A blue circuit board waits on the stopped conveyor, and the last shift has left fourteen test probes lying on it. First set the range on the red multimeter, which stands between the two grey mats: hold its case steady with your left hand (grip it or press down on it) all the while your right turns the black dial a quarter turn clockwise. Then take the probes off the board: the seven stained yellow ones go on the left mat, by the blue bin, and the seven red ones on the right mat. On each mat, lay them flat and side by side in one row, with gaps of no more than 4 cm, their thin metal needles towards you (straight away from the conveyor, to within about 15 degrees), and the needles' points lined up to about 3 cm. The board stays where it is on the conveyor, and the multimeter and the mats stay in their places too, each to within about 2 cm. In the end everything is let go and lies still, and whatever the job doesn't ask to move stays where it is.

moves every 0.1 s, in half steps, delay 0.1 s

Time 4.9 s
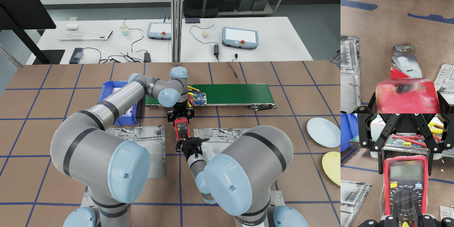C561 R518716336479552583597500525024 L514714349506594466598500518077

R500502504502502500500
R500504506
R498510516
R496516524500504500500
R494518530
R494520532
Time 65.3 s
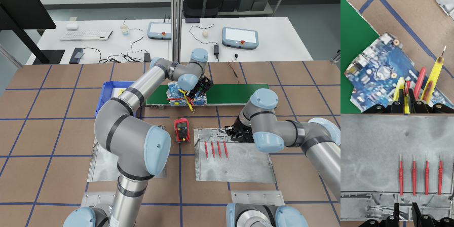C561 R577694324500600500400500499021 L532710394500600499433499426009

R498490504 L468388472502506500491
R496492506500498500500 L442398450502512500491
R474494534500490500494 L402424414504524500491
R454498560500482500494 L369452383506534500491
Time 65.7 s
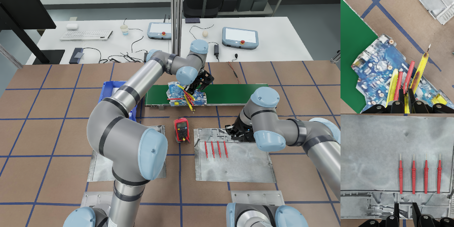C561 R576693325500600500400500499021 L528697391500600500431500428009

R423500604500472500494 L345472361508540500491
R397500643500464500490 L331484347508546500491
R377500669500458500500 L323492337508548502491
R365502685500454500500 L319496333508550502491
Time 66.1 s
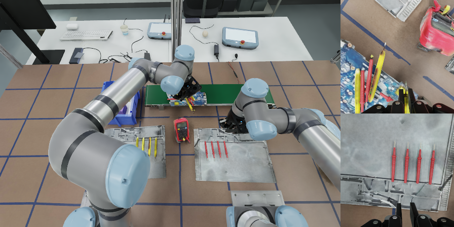C561 R569693336500600500401500489016 L512694377500600502421501439009

R357502695500452500500 L317498331508550502491
R353504697500452500500 L317500331510550502491
R355504695500452500505 L317512331510550504491
R357506691500454500505 L317524331510550504491
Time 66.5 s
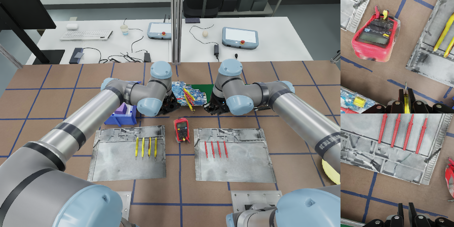C561 R550692362500600500405500468012 L487693354500600506409503460009

R377504665500460500505 L317558331508550504491
R395504639500468498505 L317590331508550506491
R426504596500478498500 L321620335508548506491
R450504564500486500500 L327640337508548506491
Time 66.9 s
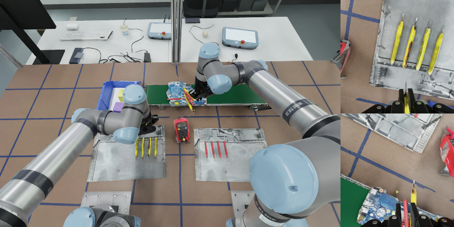C561 R537693380500600500411500454017 L467699337500600509403502477009

R470504536500492500500 L349634357508540504491
R484502518 L371624377506534504491
R492502508 L410592410504524502491
R496502504 L442562440502514502491
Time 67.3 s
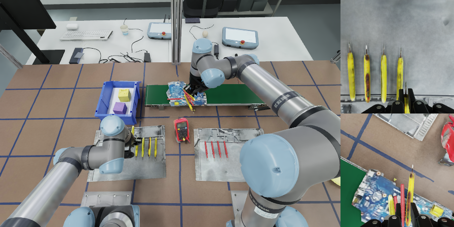C561 R533693386500600500413500450017 L448715319500599512400501495009

L468536464502508502491
L484520480
L492510490
L496504496
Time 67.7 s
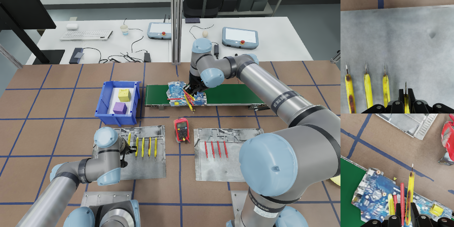C561 R533693386500600500413500450017 L443721314500599513400500499009

hold
hold
hold
R504500490 L498514500
R510500482 L500528500
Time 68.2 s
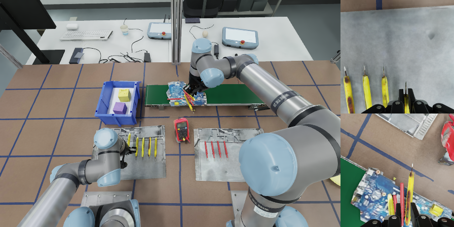C561 R532693386500600500413500450017 L442721313500599513400500500009

R524510460 L500552500
R536518442 L500572498502498500491
R540544436 L502566498
R540568436 L502556498
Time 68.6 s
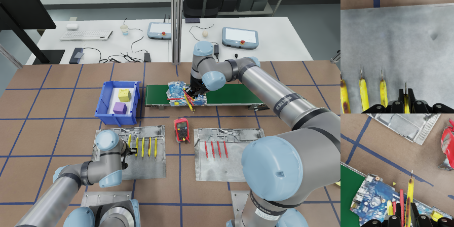C561 R535695382500600500413500450017 L442726313500599514400500500009

R532588452 L502536498
R522600468 L500522498
R514594482 L500512500
R508586490 L500506500
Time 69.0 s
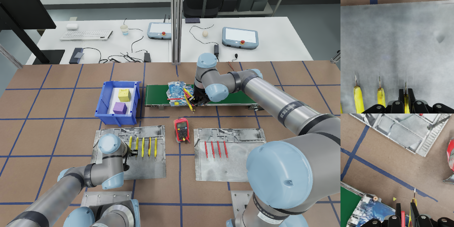C561 R538704376500600500413500450017 L442731313499599514400500499009

R504566494 L500504500500500498514
R502546498 L502504500498500498513
R502528498 L502500500498500498513
R502516500 L502498500500500500513
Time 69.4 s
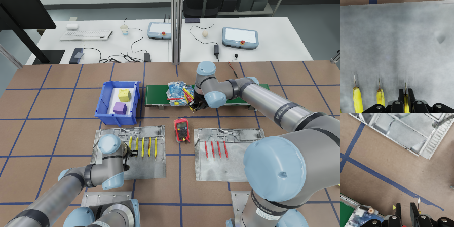C561 R539713375500600500413500450017 L442732313500599514400500499011

R500510504 L500460502496500500508
R498506508 L500424504494500500500
R490504520 L500368526484502500500
R484500530 L500322548476502500500
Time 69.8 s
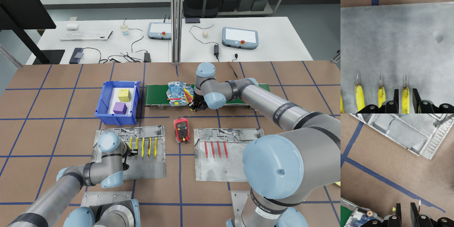C561 R539714375500600500413500450017 L442729313500599512400500499022

R478500538 L500302572476502500500
R476500542 L500296588478500500500
R476500544 L500328576484500500500
R474500544 L500362560490500500500
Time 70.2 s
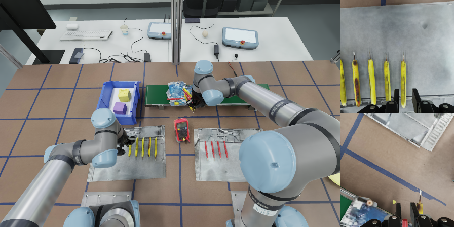C561 R536714379500600500413500450017 L442707321500600503400500500022

R480500538 L500408538
R484500530 L500442522
R490502520 L500468512
R494502512 L500482506
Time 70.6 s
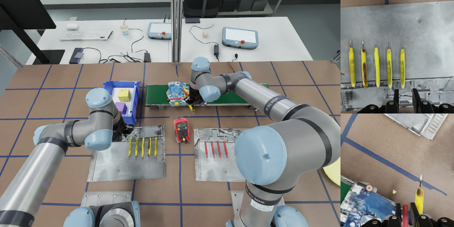C561 R534714384500600500413500450017 L442694327501600500400501500022

R496502506500502500483 L500490502
R498502502500502500483 L500494500
R498502500500502500483
hold
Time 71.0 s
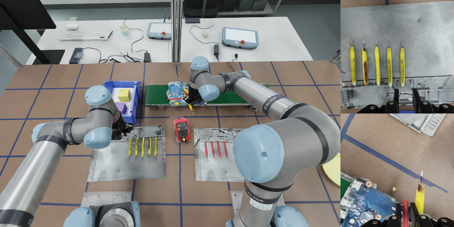C561 R533715385500600500413500450012 L442693327501600499400501500022

R500500500500500500492
R500500500500500500493
R500500500500500500493
R500500500500500500493
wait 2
R500490500 L506502508500498500500
R500480500 L512502514
R500444500 L540502546500490500500
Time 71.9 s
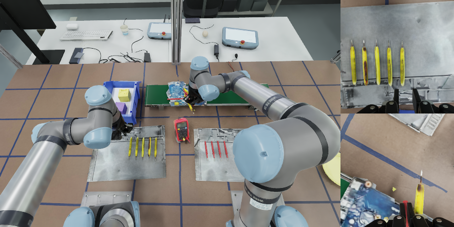C561 R533715385500600500413500451007 L442693328500600500400500499022

R500406500 L568500578500482500500
R512382488500508500493 L603500616500476500500
R524370476500516500493 L629502645500470500500
R558392440500550500493 L647502665500466500500
